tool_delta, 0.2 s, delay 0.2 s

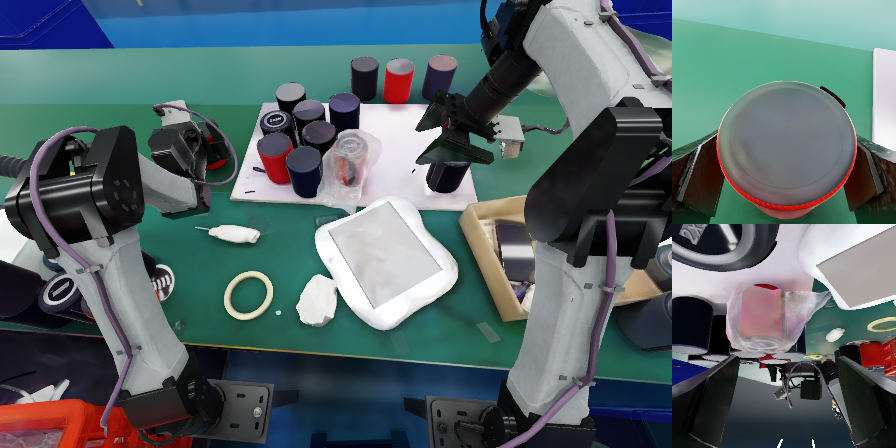R 150 382 401, -37 93 4, -15 -1 -99, 87. L -370 484 549, -21 7 97, 98 0 21, 87. Camera 546, -4 86 51, 100 5 0

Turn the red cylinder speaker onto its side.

R500500500500500500501 L489502504499496500500
